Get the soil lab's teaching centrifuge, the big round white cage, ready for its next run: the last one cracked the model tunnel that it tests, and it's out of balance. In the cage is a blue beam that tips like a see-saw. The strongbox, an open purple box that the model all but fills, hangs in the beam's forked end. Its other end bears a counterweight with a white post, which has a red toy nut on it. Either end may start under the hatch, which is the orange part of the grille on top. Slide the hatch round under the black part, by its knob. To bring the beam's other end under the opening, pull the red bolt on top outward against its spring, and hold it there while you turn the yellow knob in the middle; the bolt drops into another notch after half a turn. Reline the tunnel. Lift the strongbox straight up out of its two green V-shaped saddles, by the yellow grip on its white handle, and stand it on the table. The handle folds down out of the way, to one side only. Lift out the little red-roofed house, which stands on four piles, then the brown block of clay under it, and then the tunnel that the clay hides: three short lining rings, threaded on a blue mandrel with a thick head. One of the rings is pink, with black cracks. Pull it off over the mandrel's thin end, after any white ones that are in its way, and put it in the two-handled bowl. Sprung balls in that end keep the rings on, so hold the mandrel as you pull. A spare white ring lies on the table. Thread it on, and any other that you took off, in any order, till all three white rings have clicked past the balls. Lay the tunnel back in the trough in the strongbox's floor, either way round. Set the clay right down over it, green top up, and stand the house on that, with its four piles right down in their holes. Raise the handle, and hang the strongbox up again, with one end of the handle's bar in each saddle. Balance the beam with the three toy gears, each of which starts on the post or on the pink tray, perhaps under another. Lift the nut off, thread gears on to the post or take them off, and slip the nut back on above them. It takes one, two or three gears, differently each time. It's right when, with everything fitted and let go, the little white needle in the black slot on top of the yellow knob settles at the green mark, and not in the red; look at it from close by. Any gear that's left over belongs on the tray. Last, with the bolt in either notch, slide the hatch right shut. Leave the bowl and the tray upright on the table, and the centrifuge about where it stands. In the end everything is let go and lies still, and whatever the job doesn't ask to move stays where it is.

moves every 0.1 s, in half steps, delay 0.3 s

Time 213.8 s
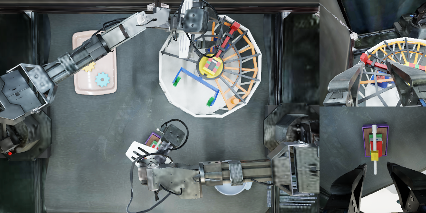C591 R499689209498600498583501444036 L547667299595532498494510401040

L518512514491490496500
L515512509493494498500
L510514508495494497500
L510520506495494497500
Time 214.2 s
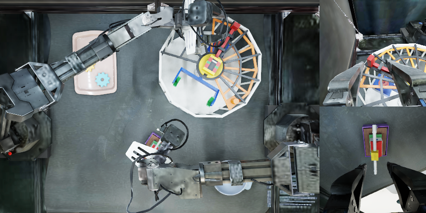C591 R499689209498600498583501444036 L550669303596529505504503400040

L512524505495494497500
L508526506496496499500
L506522500
L504514499
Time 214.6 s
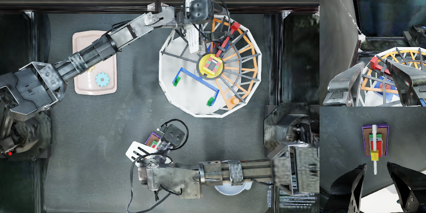C591 R499689209498600498583501444036 L552669304596526508508500400040

L503514497
L503514497
L503514497
L502510499
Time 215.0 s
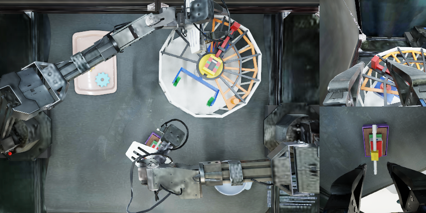C591 R499689209498600498583501444036 L552671305596526509509499400040

L502508499
hold
hold
hold
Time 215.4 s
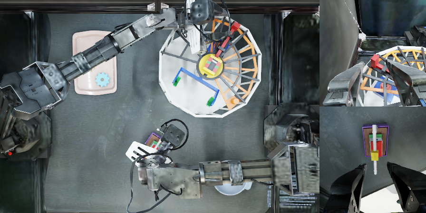C591 R499689209498600498583501444036 L552672305596526508509499400040

hold
R499512502
R501524504501498496500
R503532505502498493500
R506532507502498491500
R506526507500498494500
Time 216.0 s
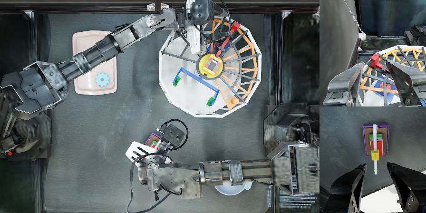C591 R499689209498600498583501444036 L553673305596526508509499400040

R503522505
R505520503501498496500
R505522505
R505524505500498494500
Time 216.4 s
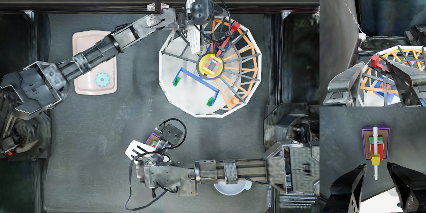C591 R499693209501600499583499445036 L553672305596526508509499400040

R503520503
R502514501
R502506501
R501504504
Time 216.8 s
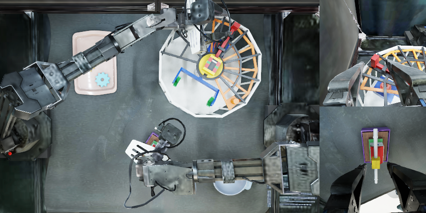C591 R499696209502600499583498445036 L553672305596526508509499400040

hold
hold
hold
hold
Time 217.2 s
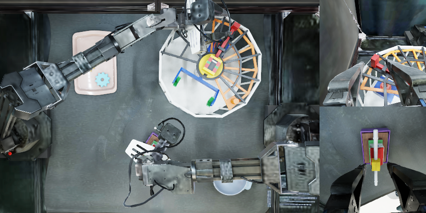C591 R500697209503600499584497445036 L553672305596526508509499400040

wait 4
R500500500500500500464
R500500500500500500464
R500500500500500500479
R500500500500500500484
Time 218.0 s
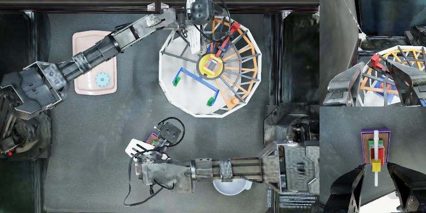C591 R500697210503600499584497446028 L553672305596526508509499400040

R500500500500500500484
R500500500500500500484
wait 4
R500472500501500504490
R502444501500500508490
R506406507499488511490
R505370511500478515490
R506354517500468515490
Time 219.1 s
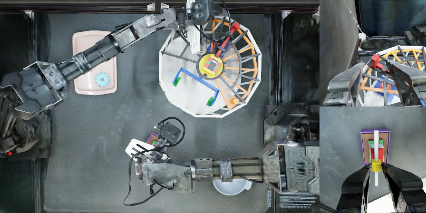C591 R500697210504600499584496446016 L553672305596526508509499400040

R507354521499464513490
R512358524501462510490
R514360521500460508490
R517368527500460508490
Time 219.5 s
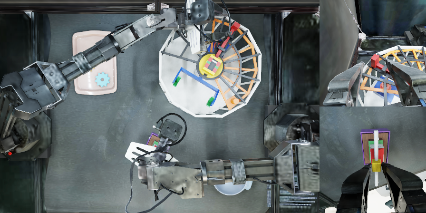C591 R502682212502600499592498460016 L553672305596526508509499400040

R520376530501460510490
R527394539500460508490
R532404543500460508490
R538422550500460508490
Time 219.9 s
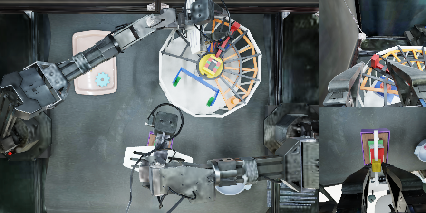C591 R505663217501600499599499486016 L553672305596526508509499400040

R541436553500460506490
R544446559502460506490
R547454562502460506490
R550460565502460506490
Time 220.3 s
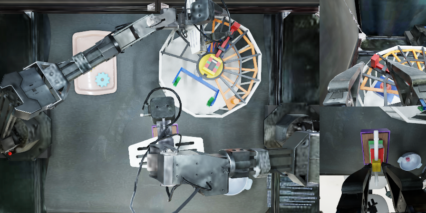C591 R510652225501600499599499513016 L553672305596526508509499400040

R551466567502462506490
R548470564502462506490
R547474562502460506490
R541478553502460506490
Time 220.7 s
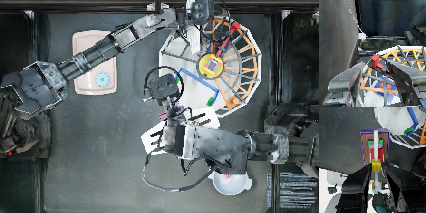C591 R517648237501600499592499539016 L553672305596526508509499400040

R537486546502460506490
R530492538502460506490
R525494533502462506490
R515492519500476506490
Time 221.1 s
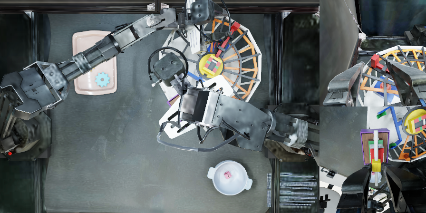C591 R525646249501600499578499562016 L553672305596526508509499400040

R515492517500478506490
R514492515502476506490
R514492515502476506490
R511490512502484506490
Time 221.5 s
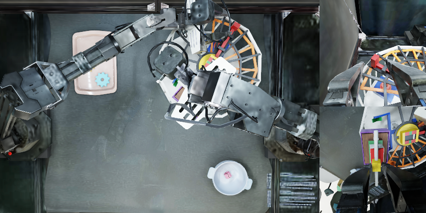C591 R528648254501600499565500576016 L553672305596526508509499400040

R508492506502490506490
R503496503502494506490
R501500502501494504490
R501500502501494504490
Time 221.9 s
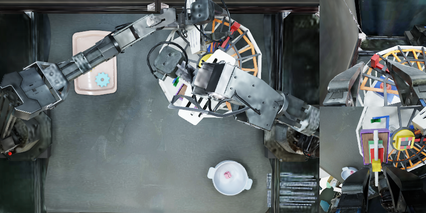C591 R530649257501600499553501585016 L553672305596526508509499400040

R501498502501496504490
R501494502
R502492499
R501490498
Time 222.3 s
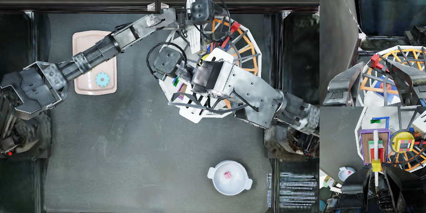C591 R530651259501600499550501587016 L553672305596526508509499400040

R501488498
R501488498
R499488498
R499488498
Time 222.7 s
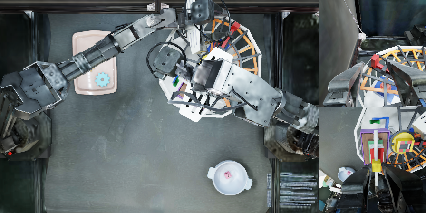C591 R530652259501600498550501587016 L553672305596526508509499400040

R501492498
R499494498
hold
hold
hold
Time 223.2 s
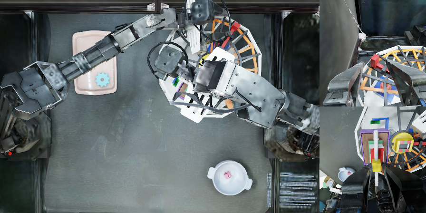C591 R530651259500600499550501587016 L553672305596526508509499400040

hold
R500528500
R501550502502500499490
R501556502
R502548501
R502540501
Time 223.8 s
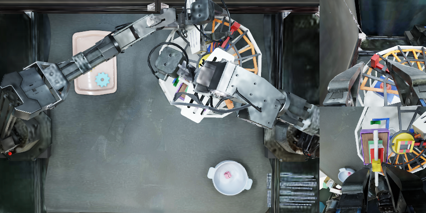C591 R530653259499600499550501587016 L553672305596526508509499400040

R502534499
R502530499
R502524499
R500520500
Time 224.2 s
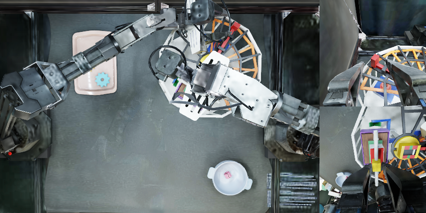C591 R530661259499600500550501587016 L553672305596526508509499400040

R500518500
R500516500
R500516500
R502514499
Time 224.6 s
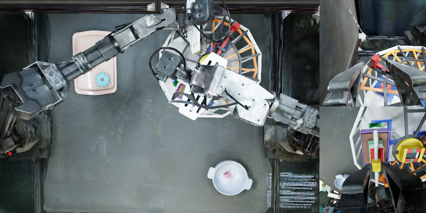C591 R530665259499600500550501587016 L553672305596526508509499400040

R502510499
R502506499
hold
hold
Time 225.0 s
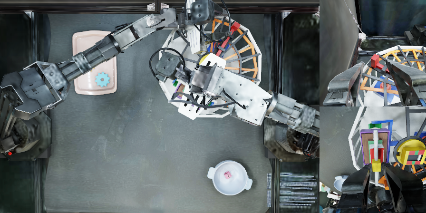C591 R530667259499600500550501586016 L553672305596526508509499400040

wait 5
R499506498
R499514498
R499530498
R499544498
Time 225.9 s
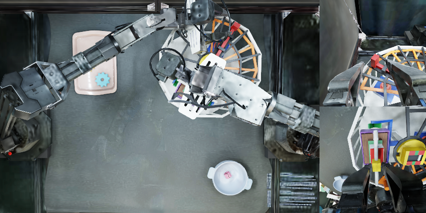C591 R531668259499600500550500587016 L553672305596526508509499400040

R499554498
R498558501
R498558501
R498560501
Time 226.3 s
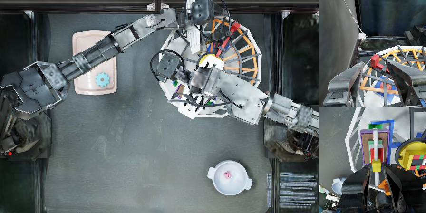C591 R531673259499600500550500586016 L553672305596526508509499400040

R499546498
R498544499
R498548499
R498544499
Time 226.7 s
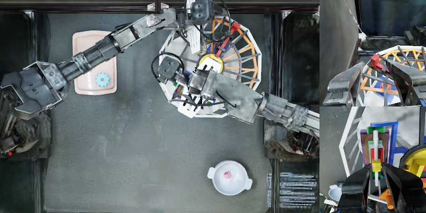C591 R531681259498600500550501586016 L553672305596526508509499400040

R497540497
R497536497
R499536496
R499530496
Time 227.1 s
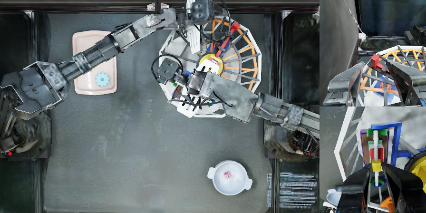C591 R531686259498600501550501587016 L553672305596526508509499400040

R499528496
R498532494
R497534495
R498532494
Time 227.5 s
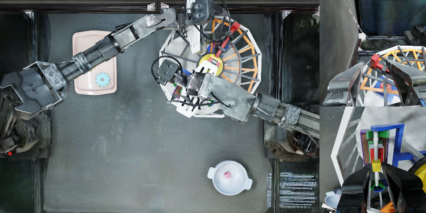C591 R531689259497600501550500587016 L553672305596526508509499400040

R499528496
R499522496
R499520498
R501518498
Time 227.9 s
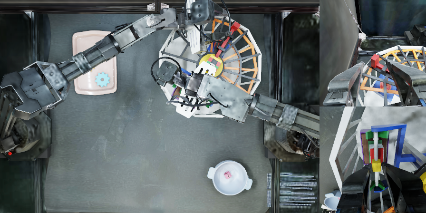C591 R530691259497600501549501587016 L553672305596526508509499400040

R501518498
R501518498
R499514498
R499508498
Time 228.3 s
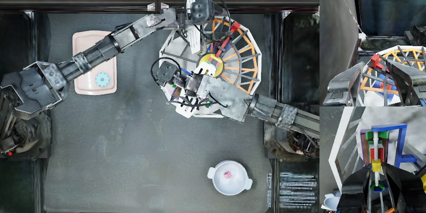C591 R530692259498600501549501587016 L553672305596526508509499400040

R500504500
hold
hold
hold
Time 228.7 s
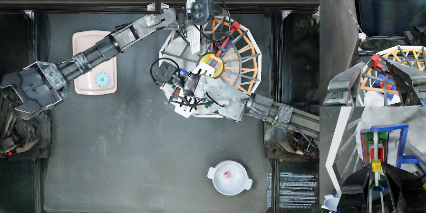C591 R530694258499600500550500587016 L553672305596526508509499400040

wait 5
L501496498500502500500
L505494495502506499500
L507492494
L504498499
hold
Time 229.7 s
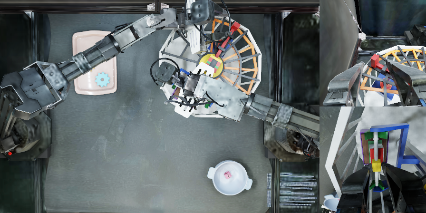C591 R530694258499600500550500587016 L553672305596526508508499400040

hold
hold
hold
R500500500500500500525
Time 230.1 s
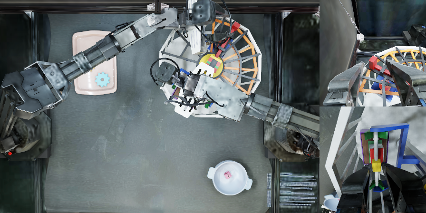C591 R530694258499600500550500587016 L553671304596526506506500400040

R500500500500500500525
R500500500500500500519
hold
hold
hold
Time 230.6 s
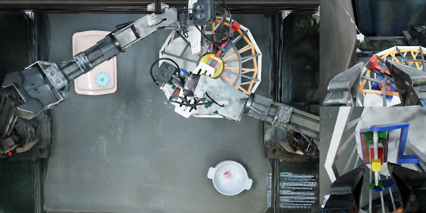C591 R530694258500600500550500587038 L553672304596526506506500400040

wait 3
R494466502503500503500
R488432503504500507500
R488400503503500510500
R494380502503498510500
R517400494500512506500
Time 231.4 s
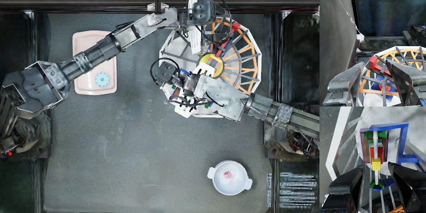C591 R530692258500600500550500587039 L553672304596526506506500400040

R536424488495526503500
R544450486491536506500
R549466489492540508500
R551476491491542506500
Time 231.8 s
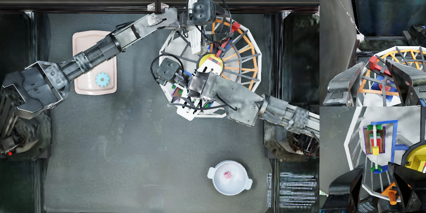C591 R530679258498600500551501586039 L553672304596526506506500400040

R549480489489542507500
R543482491489542507500
R540484494490542509500
R532486498492542508500
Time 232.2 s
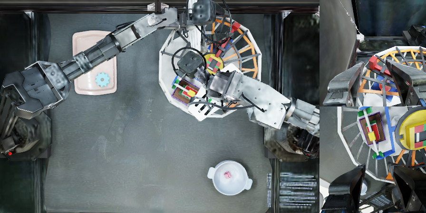C591 R539672254495600495572507569039 L553672304596526506506500400040

R527486499491542506500
R518486504491542506500
R513486509489542507500
R504486515490542509500
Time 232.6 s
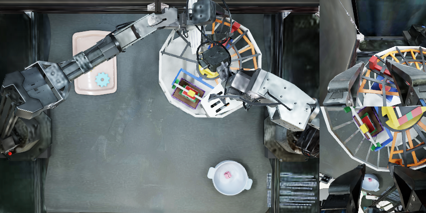C591 R545669253489599491587514547039 L553672304596526506506500400040

R499486519492542508500
R493482520492542508500
R488478524492542508500
R488480524492542508500
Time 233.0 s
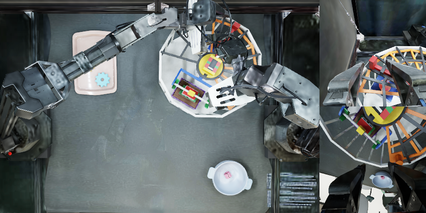C591 R546667254483598488596519521039 L553672304596526506506500400040

R488480526492542510500
R490486523492542508500
R495492522489542507500
R495494522491542506500
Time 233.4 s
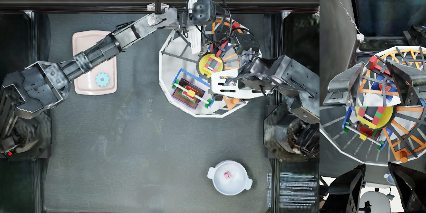C591 R544665256478597488597522494039 L553672304596526506506500400040

R497496519491542506500
R499498519491542506500
R499498519491542506500
R499498521491542506500
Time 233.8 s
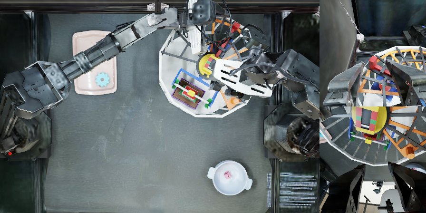C591 R543664259472595488593523471039 L553672304596526506506500400040

R499500521491542506500
R499502521491542506500
R501502520491542506500
R501504520491542506500
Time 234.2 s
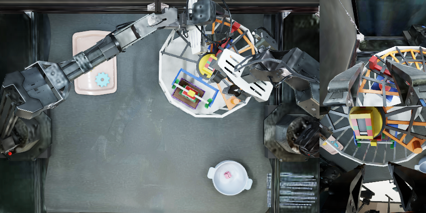C591 R541663262466594491579523443039 L553672304596526506506500400040

R501504520491542506500
R501504520491542506500
R501504520491542506500
R503506520491542506500
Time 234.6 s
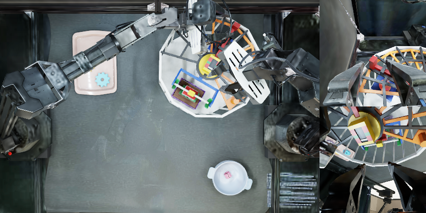C591 R540664265461592495560521423039 L553672304596526506506500400040

R501506520491540506500
R504504522491542504500
R503506520491542504500
R503506520493542504500
